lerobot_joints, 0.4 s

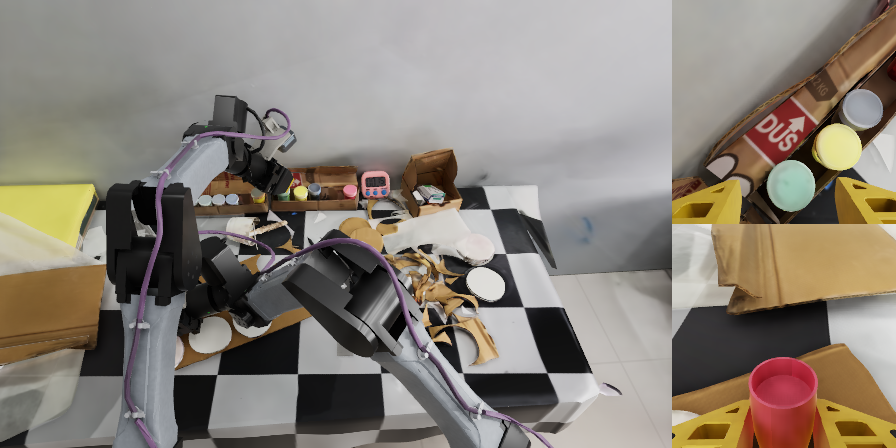R joints 52 140 86 28 -37 -16, 294 302 33, -3 94 -35, 100 3 -1, 23. L joints -9 138 121 -38 24 29, 580 76 92, 46 -48 -75, -71 -70 1, 41. Camera -110 2 723, 66 -5 -75, -7 -100 0
{"right_j1.pos": 51.7, "right_j2.pos": 139.8, "right_j3.pos": 85.7, "right_j4.pos": 28.1, "right_j5.pos": -37.0, "right_j6.pos": -15.7, "right_grip.pos": 24, "left_j1.pos": -8.6, "left_j2.pos": 138.1, "left_j3.pos": 121.0, "left_j4.pos": -38.1, "left_j5.pos": 23.6, "left_j6.pos": 29.5, "left_grip.pos": 44}

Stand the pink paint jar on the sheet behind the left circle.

{"right_j1.pos": 51.7, "right_j2.pos": 139.8, "right_j3.pos": 85.8, "right_j4.pos": 27.9, "right_j5.pos": -37.0, "right_j6.pos": -15.7, "right_grip.pos": 47, "left_j1.pos": -8.6, "left_j2.pos": 138.1, "left_j3.pos": 121.0, "left_j4.pos": -38.1, "left_j5.pos": 23.6, "left_j6.pos": 29.5, "left_grip.pos": 45}
